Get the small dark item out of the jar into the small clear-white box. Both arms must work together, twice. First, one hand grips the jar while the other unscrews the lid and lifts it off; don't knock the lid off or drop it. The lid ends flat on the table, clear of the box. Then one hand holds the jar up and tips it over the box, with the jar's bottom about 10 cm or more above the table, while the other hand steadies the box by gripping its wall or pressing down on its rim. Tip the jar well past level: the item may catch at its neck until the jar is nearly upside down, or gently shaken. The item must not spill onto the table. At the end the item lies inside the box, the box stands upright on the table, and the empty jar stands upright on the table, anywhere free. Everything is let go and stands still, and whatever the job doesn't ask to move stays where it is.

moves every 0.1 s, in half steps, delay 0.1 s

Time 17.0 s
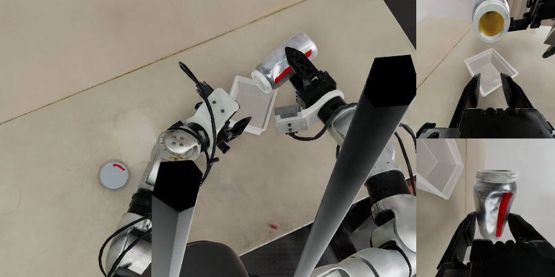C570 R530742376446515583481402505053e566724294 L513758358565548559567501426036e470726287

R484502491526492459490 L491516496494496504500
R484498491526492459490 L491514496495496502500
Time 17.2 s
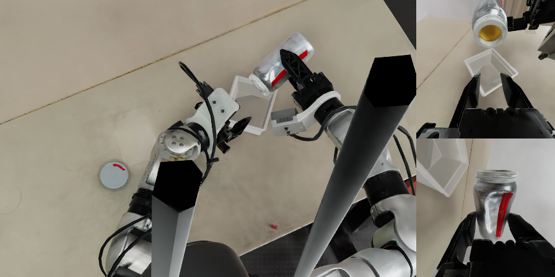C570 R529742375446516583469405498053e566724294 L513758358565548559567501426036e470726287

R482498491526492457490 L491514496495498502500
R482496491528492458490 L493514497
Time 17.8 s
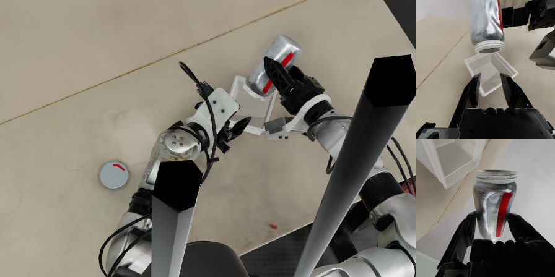C570 R524741373446516583440424475053e567722293 L513758358565548559567501426036e470726287

R485496489518494471490 L493514497495496502500
R486498492516496476490 L491514496
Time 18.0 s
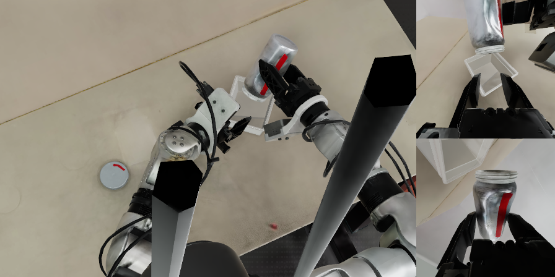C570 R522740372446517583432433469053e568722293 L513758358564548559567501426036e470726287

R488498493516496476490 L493514497
R484496491520496473490 L493514495
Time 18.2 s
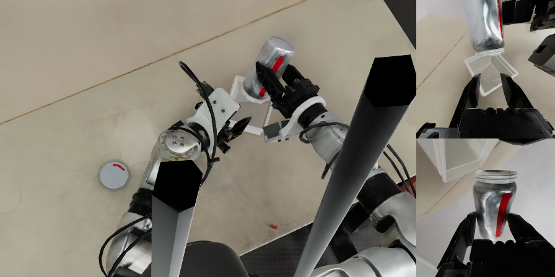C570 R522740372446517583429439466053e568721293 L513758358564548559567501426036e470726287

R488494493515496480490 L493514497
R488494493514496482490 L493512495
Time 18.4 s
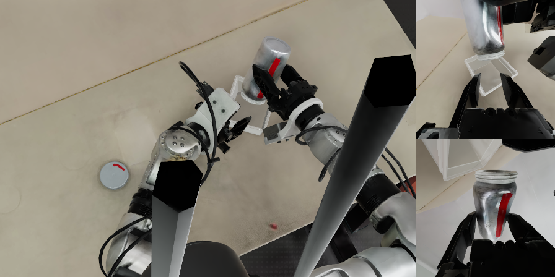C570 R521740371446517583425445463053e568721293 L513758358564548559567501426036e470726287

R486494492515496478490 L493514497
R486496492515496478490 L495514496
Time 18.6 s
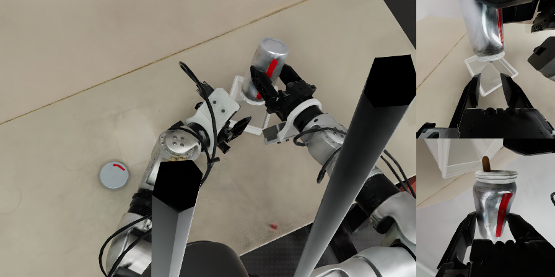C570 R520740371446517583423450460053e568721293 L513758358564548560567501426036e470726287

R489496495512496486490 L493514497
R494496498507498492490 L493514497
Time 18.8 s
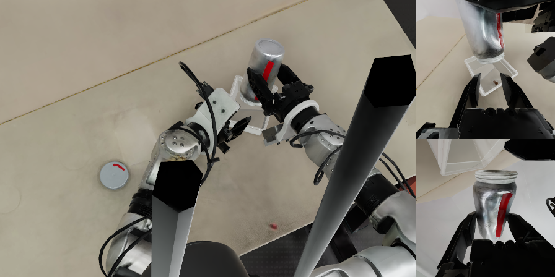C570 R519740370446517583421456458053e568721294 L513758358564548559567501426036e470726287

R498496499 L493514497
L493514497
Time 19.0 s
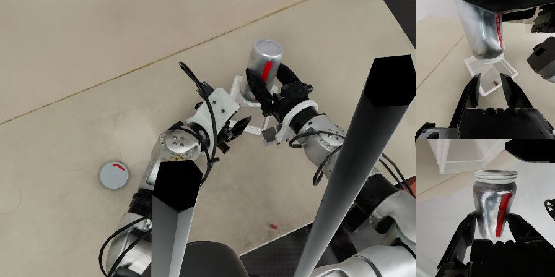C570 R518739370446517583420458457053e568720294 L513758358564548559567501426036e470726287

L491514496
L493514497
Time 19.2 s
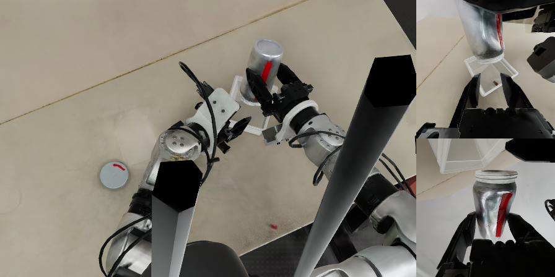C570 R518739370446517583420458457053e568720294 L513758358564548559567501426036e470726287

L493514497
L491514496
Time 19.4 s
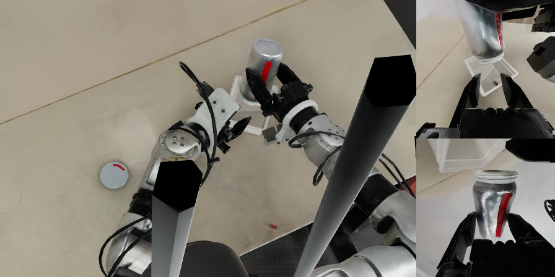C570 R518739370446517583420459456053e568720294 L513758358564548559567501426036e470726287

L493512497
L493514497
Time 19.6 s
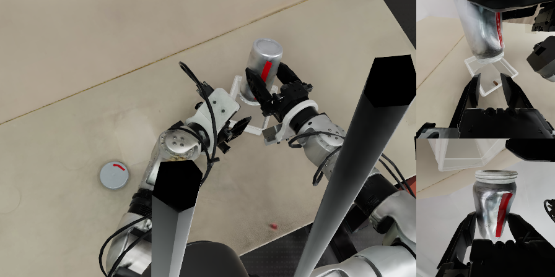C570 R518739370446516583420459456053e568720294 L513758358564548559567501426036e470726287

L493514497
L493514497
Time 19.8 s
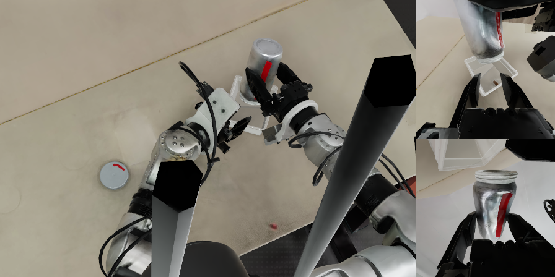C570 R518739370446516583420459456053e568720294 L513758358564548559567501426036e470726287

L493514497
R516496498493502512490 L494500500
